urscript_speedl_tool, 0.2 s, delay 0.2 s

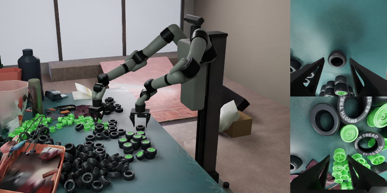R -280 802 1799, 0 100 -1, -42 0 -91, 49. L -28 797 1707, 0 100 1, 100 0 -9, 66. Camera 827, 0 34 94, 100 0 0

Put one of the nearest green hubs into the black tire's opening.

speedl(in_tool([-0.007, -0.011, 0.006, 0.02, 0.00, -0.01]), a=5) # right
rq_move(185) # right
speedl(in_tool([-0.071, 0.051, -0.085, 0.01, 0.00, 0.00]), a=5) # left
rq_move(63) # left
